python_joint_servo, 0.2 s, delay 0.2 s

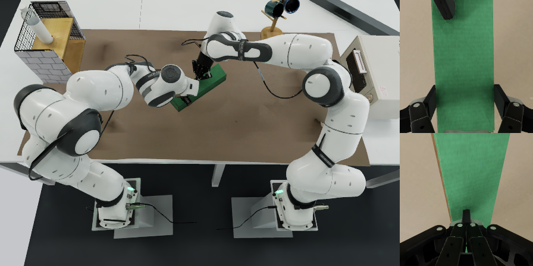R joints -9 42 54 -91 -10 119 94, 515 43 88, -24 33 -91, -79 -61 -1, 0. L joints -28 -2 -11 -144 25 159 -3, 444 112 62, 34 -4 -94, -77 -59 -25, 73. Camera -203 21 1079, 40 0 -92, 1 -100 0
right.servo_j([-0.165, 0.730, 0.940, -1.596, -0.172, 2.079, 1.645])
right.gripper.move(0.000)
left.servo_j([-0.489, -0.042, -0.198, -2.506, 0.430, 2.773, -0.055])
left.gripper.move(0.073)

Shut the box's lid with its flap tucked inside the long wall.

right.servo_j([-0.152, 0.748, 0.931, -1.580, -0.184, 2.073, 1.646])
left.servo_j([-0.494, -0.027, -0.181, -2.500, 0.168, 2.775, 0.173])
left.gripper.move(0.062)
